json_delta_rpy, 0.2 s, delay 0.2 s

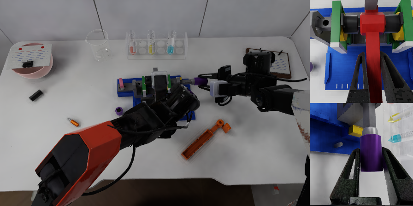R 451 -141 102, 43 77 -47, 71 3 71, 25. L 396 3 98, 79 6 -62, 7 -100 -1, 16. Camera 68 17 696, 46 -1 -89, -1 -100 0

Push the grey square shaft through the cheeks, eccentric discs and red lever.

{"right": {"position": {"x": -0.6, "y": 5.2, "z": 0.0}, "grip": 0.15}, "left": {"position": {"x": -0.3, "y": 0.9, "z": 0.1}, "grip": 0.00}}
